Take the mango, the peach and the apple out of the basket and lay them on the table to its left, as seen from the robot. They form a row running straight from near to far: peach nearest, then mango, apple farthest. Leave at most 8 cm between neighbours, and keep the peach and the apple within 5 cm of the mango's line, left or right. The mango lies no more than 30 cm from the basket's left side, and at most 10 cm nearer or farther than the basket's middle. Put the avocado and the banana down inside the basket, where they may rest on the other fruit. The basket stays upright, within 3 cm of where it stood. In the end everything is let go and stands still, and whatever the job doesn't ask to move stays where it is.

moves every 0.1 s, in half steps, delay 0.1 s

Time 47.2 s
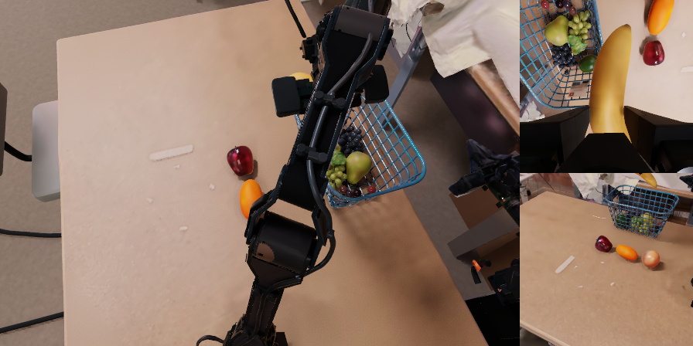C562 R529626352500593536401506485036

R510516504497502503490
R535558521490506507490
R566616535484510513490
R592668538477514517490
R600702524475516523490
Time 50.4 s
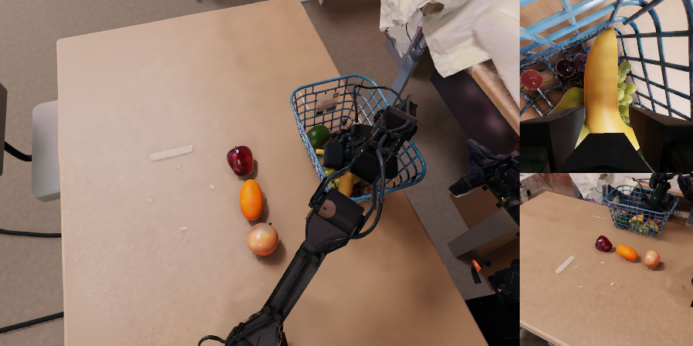C562 R558696354480597512402479506048

R506404486508504494500
R506390483510504493533
R506386483508504494533
R504400484506504494521
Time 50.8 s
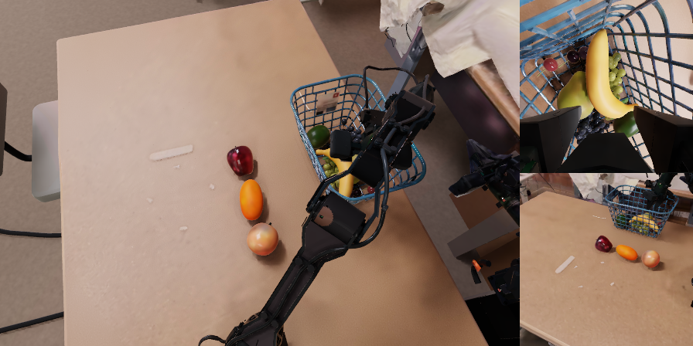C562 R559674352484597519402483507076

R504416487506502494500
R503456494
R503484497
hold
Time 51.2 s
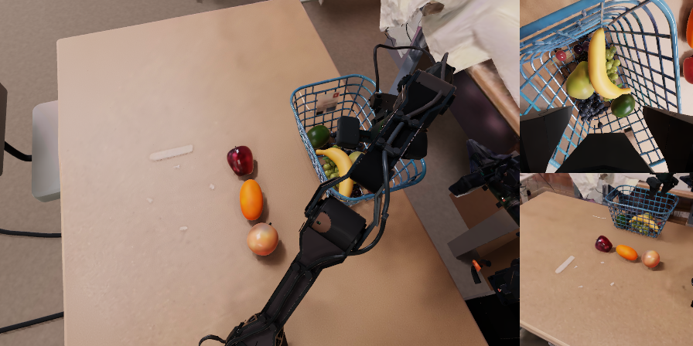C562 R560663350487597521401485508079

hold
hold
hold
hold
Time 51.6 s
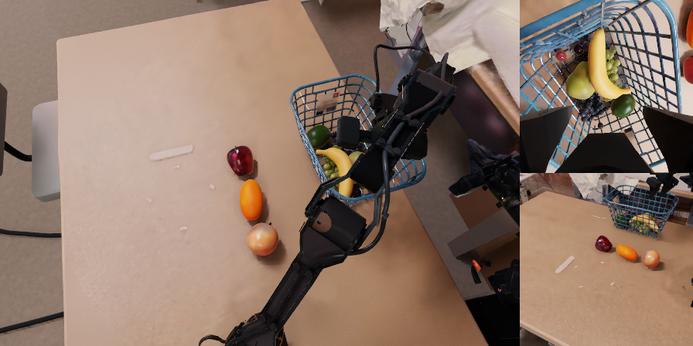C562 R560663350487597521401485508079

hold
hold
hold
hold
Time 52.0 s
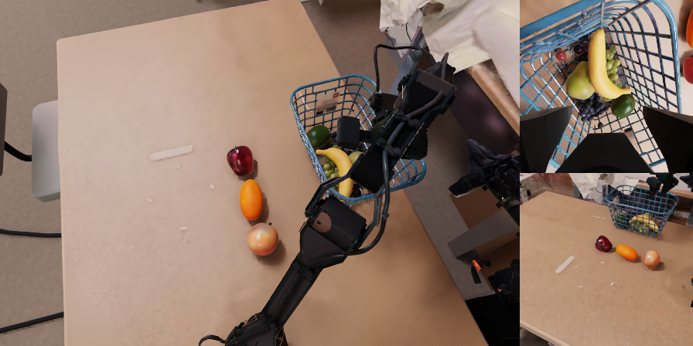C562 R560663350487597521401485508079

hold
hold
hold
hold
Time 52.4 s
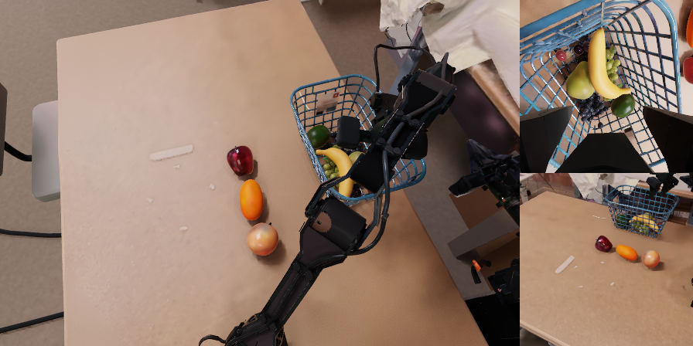C562 R560663350487597521401485508079

hold
hold
hold
hold
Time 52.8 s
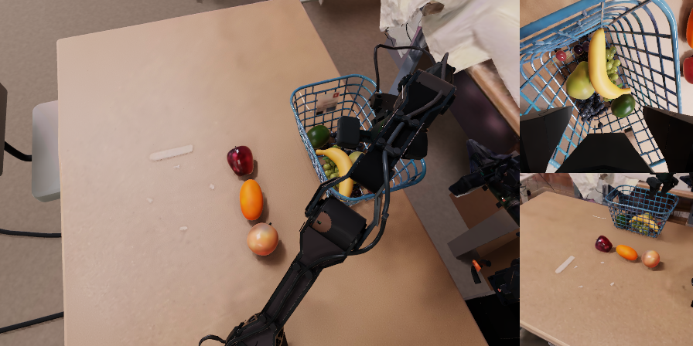C562 R560663350487597521401485508079

done
